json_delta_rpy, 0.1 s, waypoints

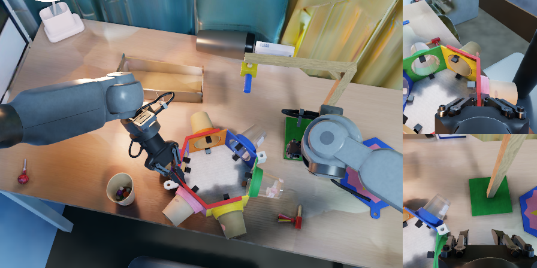R 514 -187 173, 31 0 -95, -1 -100 0, 45. L 409 87 109, -38 -55 -74, -83 56 1, 8. Camera 120 -13 1089, 40 7 -91, 18 -98 0

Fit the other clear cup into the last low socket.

{"right": {"position": {"x": 0.0, "y": 0.1, "z": 0.0}, "rotation": {"roll": -0.4, "pitch": -0.2, "yaw": 0.1}, "grip": 0.49}, "left": {"position": {"x": 25.2, "y": 13.7, "z": -0.7}, "rotation": {"roll": -0.1, "pitch": -0.5, "yaw": -12.8}, "grip": 0.00}}
